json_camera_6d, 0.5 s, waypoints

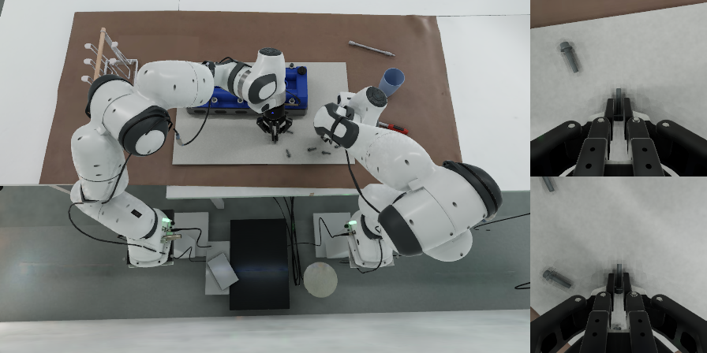R 230 -158 1222, -25 20 95, 68 -66 32, 12. L 39 -151 1219, 6 65 76, -99 -5 12, 12. Camera 1149, 0 -29 -96
{"right": {"position": [0.230, -0.158, 1.222], "rotation": [-0.691, -0.722, -0.031, 0.678, -0.663, 0.317], "gripper": 0.012}, "left": {"position": [0.039, -0.151, 1.219], "rotation": [-0.117, 0.760, -0.639, -0.991, -0.052, 0.121], "gripper": 0.012}}

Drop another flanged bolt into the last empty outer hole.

{"right": {"position": [0.230, -0.164, 1.202], "rotation": [-0.691, -0.722, -0.031, 0.679, -0.663, 0.315], "gripper": 0.000}, "left": {"position": [0.028, -0.175, 1.165], "rotation": [-0.051, 0.854, -0.517, -0.998, -0.024, 0.059], "gripper": 0.000}}
